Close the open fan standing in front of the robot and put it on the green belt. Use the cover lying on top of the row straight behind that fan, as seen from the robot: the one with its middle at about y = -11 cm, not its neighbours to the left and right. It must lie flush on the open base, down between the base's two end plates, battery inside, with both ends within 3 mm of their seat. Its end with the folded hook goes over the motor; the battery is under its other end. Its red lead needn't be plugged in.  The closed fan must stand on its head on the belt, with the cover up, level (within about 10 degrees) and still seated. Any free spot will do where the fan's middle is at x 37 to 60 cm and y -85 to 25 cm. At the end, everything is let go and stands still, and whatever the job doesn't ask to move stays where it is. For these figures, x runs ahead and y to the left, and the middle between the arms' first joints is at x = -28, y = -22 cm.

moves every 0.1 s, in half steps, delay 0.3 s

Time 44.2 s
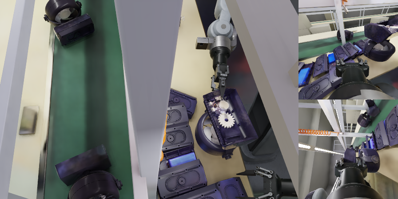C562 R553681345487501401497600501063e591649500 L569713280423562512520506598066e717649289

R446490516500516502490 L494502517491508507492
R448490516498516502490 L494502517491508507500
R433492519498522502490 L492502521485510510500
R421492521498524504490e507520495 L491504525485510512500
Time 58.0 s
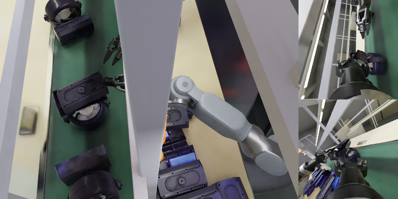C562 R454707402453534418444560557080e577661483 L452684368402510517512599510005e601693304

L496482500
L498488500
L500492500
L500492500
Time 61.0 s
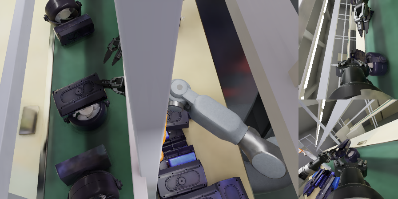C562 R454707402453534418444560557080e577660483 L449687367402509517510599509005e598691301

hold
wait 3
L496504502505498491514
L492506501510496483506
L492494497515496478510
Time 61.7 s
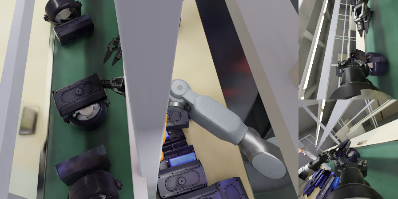C562 R454707402453534418444560557080e577660483 L449687367402509517510599509005e598690301

L493492493515498472506
L495490493516500470510
L497490494516498470507
L508488501510498485500
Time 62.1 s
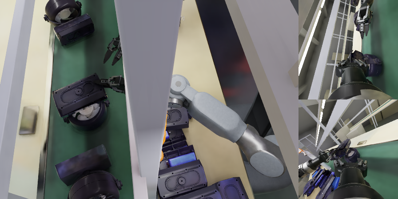C562 R454707402453534418444560557080e577660483 L448690368404522518525595517014e595689302

L515486508
L513496506
L510492503
L510494501
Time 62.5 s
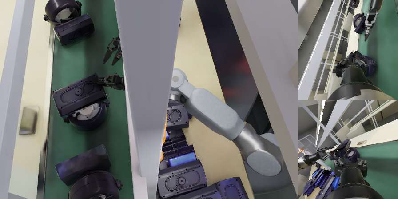C562 R454707402453534418444560557080e577660483 L448689368409536521540588524023e591687302

L510496503
L508496501
L508498499
L508500499
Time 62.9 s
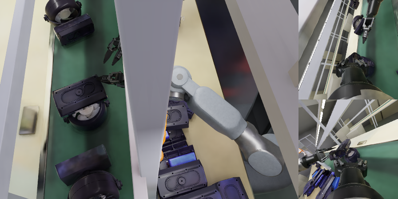C562 R454707402453534418444560557080e577660483 L451689370409535521540588524023e593688302

L508500499
L504500496
L501500494
L499500492
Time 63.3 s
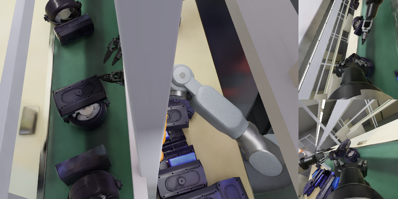C562 R454707402453534418444560557080e577660483 L453689371409535521540588525023e594688302

L499500494
L498500496
hold
hold
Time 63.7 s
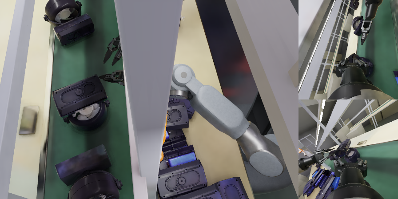C562 R454707402453534418444560557080e577660483 L453689371409535521540588524023e594688302

L496498498
L494498497
L489500495
L488502497
L490500497
L490500501
L488500503
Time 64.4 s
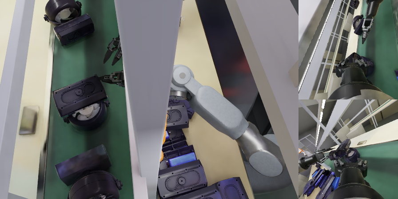C562 R454707402453534418444560557080e577660483 L452689370409536520540588524023e593688302

L487502505
L490500503
L494498501
hold
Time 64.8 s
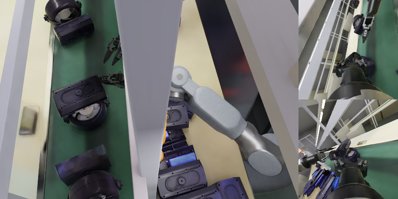C562 R454707402453534418444560557080e577660483 L450690370409536520540588524023e593688302

L500498504
L500498504
hold
hold
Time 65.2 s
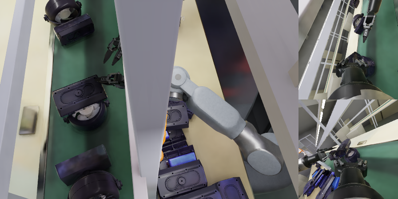C562 R454707402453534418444560557080e577660483 L449690369409536520540588524023e592687303

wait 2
L528494499
L559488499
L566488502
L544488505
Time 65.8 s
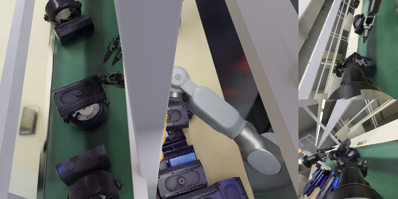C562 R454707402453534418444560557080e577660483 L450689370409535520540588525023e593688302

L536490502
L537494496e530518505
L536496500e531520512
L530494503
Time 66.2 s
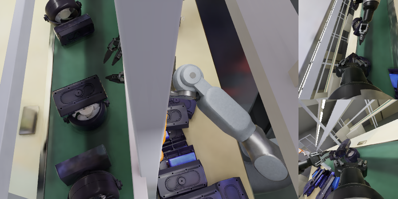C562 R454707402453534418444560557080e577660483 L460687370409535520540588525023e598690299

L522494501
L519498496
L516500498e519512514
L514500500e520514520
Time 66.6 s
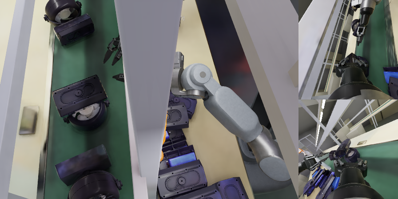C562 R454707402453534418444560557080e577660483 L466686370409535521540588525023e603693300

L514498502
L512498499
L512498497
L508502497e511508511
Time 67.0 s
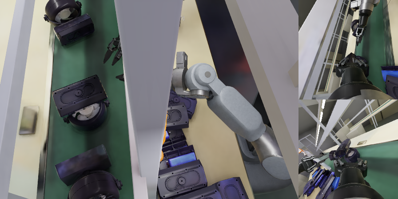C562 R454707402453534418444560557080e577660483 L469686370409535520540588525023e606695301

L504502496e509506513
hold
hold
hold
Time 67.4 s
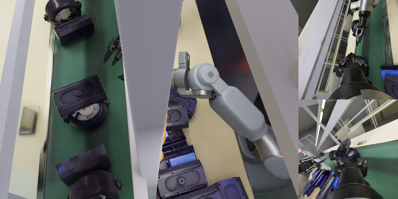C562 R454707402453534418444560557080e577660483 L471686370409535520539589525023e608696302

hold
hold
hold
hold
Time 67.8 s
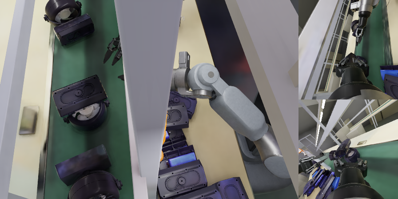C562 R454707402453534418444560557080e577660483 L471686370409535520540588525023e608696303

hold
hold
hold
hold
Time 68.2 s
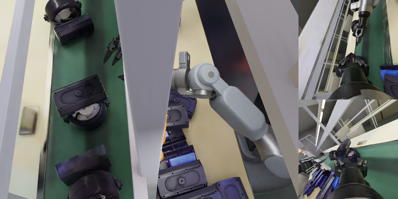C562 R454707402453534418444560557080e577660483 L471686370409535520540588525023e608696303

hold
hold
hold
hold
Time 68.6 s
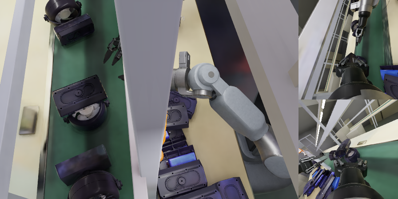C562 R454707402453534418444560557080e577660483 L471686370409535520540588525023e608696303

done
